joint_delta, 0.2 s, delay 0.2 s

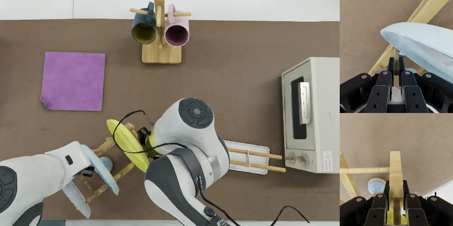R joints 8 11 32 -112 23 121 81, 395 48 154, -27 33 -90, -78 -62 1, 19. L joints -41 -28 10 -143 6 116 -16, 367 245 190, 2 1 -100, -25 -97 -1, 9. Camera 436 -18 875, 12 -1 -99, 0 -100 1

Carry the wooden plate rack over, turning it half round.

R455501476516490420370481 L493568441549460513373491
